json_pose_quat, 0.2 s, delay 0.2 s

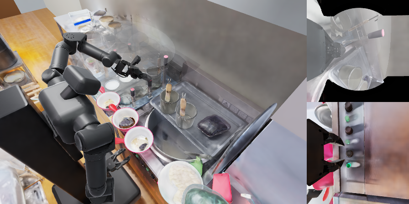R 154 -125 -68, 100 1 2, -1 100 1, 59. L 575 134 206, 72 -41 -56, -50 -87 0, 0. Camera -37 -647 1078, 42 51 -76, 77 -64 0
{"right": {"position": [0.154, -0.125, -0.068], "rotation": [0.713, -0.001, 0.701, 0.008], "gripper": 0.059}, "left": {"position": [0.575, 0.134, 0.206], "rotation": [0.120, 0.855, -0.227, 0.451], "gripper": 0.000}}

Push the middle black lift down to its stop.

{"right": {"gripper": 0.060}, "left": {"position": [0.571, 0.134, 0.210], "rotation": [0.121, 0.859, -0.231, 0.440]}}
